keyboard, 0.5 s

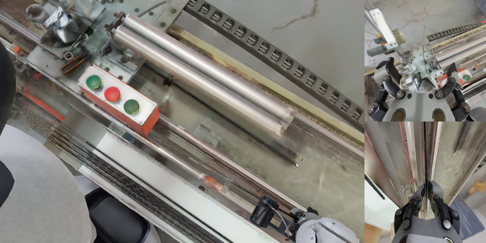R 287 911 22, 10 97 24, 49 -26 83, 5. L -227 645 573, 69 59 42, 54 -3 -84, 121. Camera 1052, 0 96 29, 100 0 0

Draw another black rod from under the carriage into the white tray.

R> a53 r22 s11 k2 x5
